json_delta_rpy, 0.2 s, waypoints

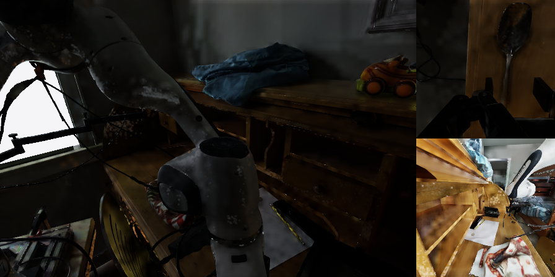R 484 -197 58, 4 -14 -99, 91 42 -3, 47. Camera 369 -393 521, 28 88 -39, 94 -33 -7

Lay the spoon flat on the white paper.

{"arm": {"position": {"x": -4.6, "y": -2.8, "z": -21.2}, "rotation": {"roll": 1.0, "pitch": -0.7, "yaw": -0.5}, "grip": 0.55}}
